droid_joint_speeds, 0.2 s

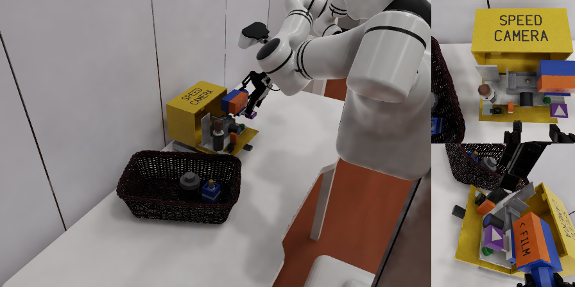R joints 57 67 -30 72 -100 -53 -39, 430 -204 145, 56 64 -53, 71 -3 71, 28. L joints -90 -128 -73 -68 150 -105 -75, 340 -84 186, 36 0 -93, -3 -100 -1, 45. Camera -50 783 731, 42 -70 -58, -86 -51 0

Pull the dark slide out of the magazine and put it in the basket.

[0.01, 0.01, 0.01, 0.02, 0.02, 0.03, -0.02, 1.00, 0.00, 0.00, 0.00, 0.00, 0.00, 0.00, 0.00, 0.30]
